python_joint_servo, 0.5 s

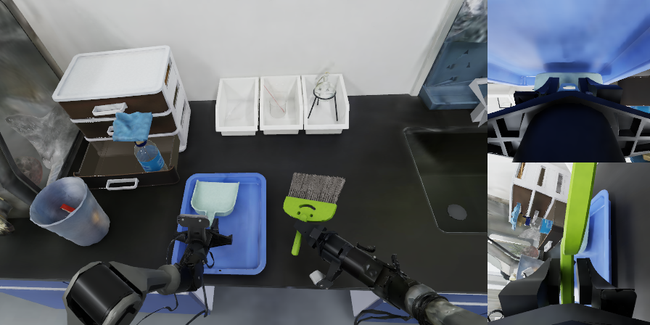R joints 24 85 -23 -35 -47 -90, 293 -69 162, 63 73 -25, 10 -40 -91, 16. L joints -31 100 -23 -37 -43 13, 346 193 55, 86 -3 -51, 4 100 1, 26. Camera -8 -4 852, 58 11 -81, 7 -99 -9
right.servo_j([0.415, 1.491, -0.403, -0.609, -0.815, -1.576])
right.gripper.move(0.016)
left.servo_j([-0.545, 1.749, -0.407, -0.649, -0.754, 0.221])
left.gripper.move(0.026)

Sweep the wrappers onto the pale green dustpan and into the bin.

right.gripper.move(0.010)
left.servo_j([-0.538, 1.789, -0.428, -0.650, -0.730, 0.198])
left.gripper.move(0.000)
